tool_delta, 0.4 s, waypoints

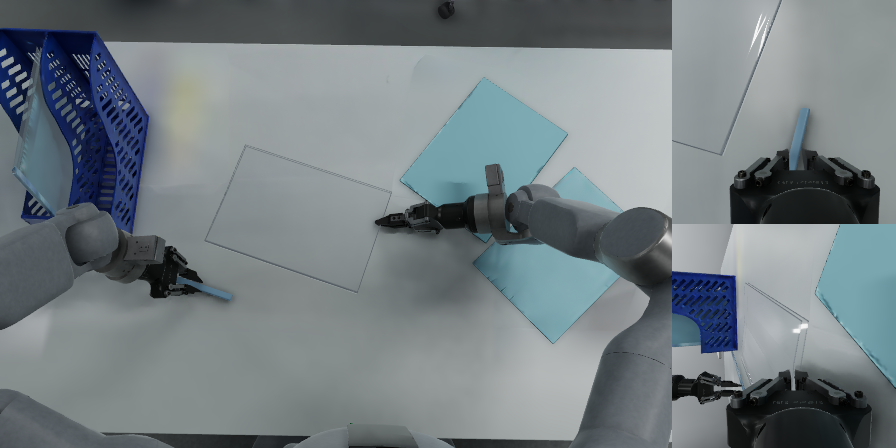R 87 1238 388, -92 39 4, 39 92 -2, 6. L -257 1225 258, 42 91 -5, -6 -2 -100, 17. Camera 1249, 0 96 30, 100 0 0

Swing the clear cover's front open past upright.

R500500500500500500494 L453514476501500497483
